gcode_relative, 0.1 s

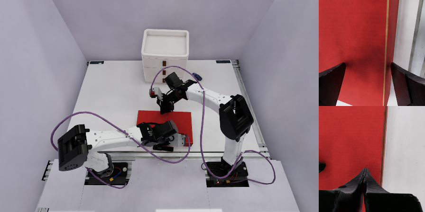R 287 26 97, -12 69 -71, 98 -3 -20, 0. L 155 24 70, 31 -37 -88, -93 7 -36, 77. Camera -117 27 853, 51 1 -86, 0 -100 -2

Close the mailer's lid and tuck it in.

T1 G91 G1 X0.3 Y0.0 Z-2.3
T2 G91 G1 X-1.1 Y-0.4 Z4.7 A0.0 B0.0 C0.0 S75.9
